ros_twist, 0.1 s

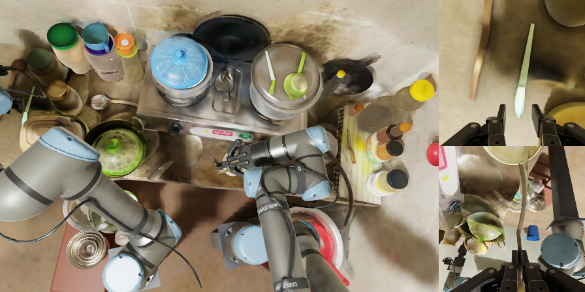R 257 -149 256, 3 78 -62, -99 -5 -11, 7. L 635 535 77, 0 -1 -100, -12 -99 1, 38. Camera 76 9 1203, 25 -16 -96, -21 -97 11

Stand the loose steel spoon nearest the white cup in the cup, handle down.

right_twist: {linear: {x: 0.017, y: -0.046, z: -0.088}, angular: {x: 0.15, y: -0.04, z: 0.01}}
right_gripper: {position: 0.000}
left_twist: {linear: {x: 0.000, y: 0.000, z: 0.000}, angular: {x: 0.00, y: 0.00, z: 0.00}}
left_gripper: {position: 0.038}
